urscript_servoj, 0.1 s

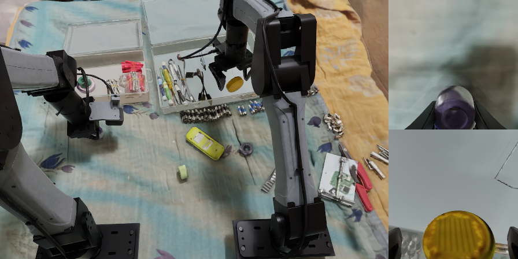R joints 8 148 130 -82 2 -16, 448 -151 46, -17 -6 -98, 41 -91 -1, 90. L joints 10 102 52 -38 5 90, 288 247 33, 6 -8 -99, -98 -18 -4, 30. Camera -61 -4 638, 50 -3 -87, -3 -100 2
servoj([0.1426, 2.5838, 2.2659, -1.4368, 0.0416, -0.2784]) # right
rq_move(22) # right
servoj([0.1769, 1.7722, 0.9150, -0.6657, 0.0911, 1.5701]) # left
rq_move(176) # left

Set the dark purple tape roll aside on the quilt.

servoj([0.1394, 2.5842, 2.2730, -1.4382, 0.0413, -0.2740]) # right
rq_move(23) # right
rq_move(255) # left
